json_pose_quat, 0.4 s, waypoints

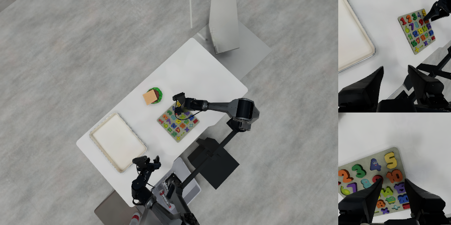R 323 -81 36, 4 3 -100, -33 -94 -4, 53. L 215 278 124, 18 -43 -88, -39 -85 34, 60. Camera 290 79 943, 9 -8 -99, -66 -75 0
{"right": {"position": [0.323, -0.081, 0.036], "rotation": [0.018, -0.986, 0.165, -0.015], "gripper": 0.053}, "left": {"position": [0.215, 0.278, 0.124], "rotation": [0.202, 0.954, -0.179, 0.130], "gripper": 0.060}}

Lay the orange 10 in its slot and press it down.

{"right": {"position": [0.296, -0.127, 0.064], "rotation": [0.064, -0.996, 0.056, -0.025], "gripper": 0.060}}
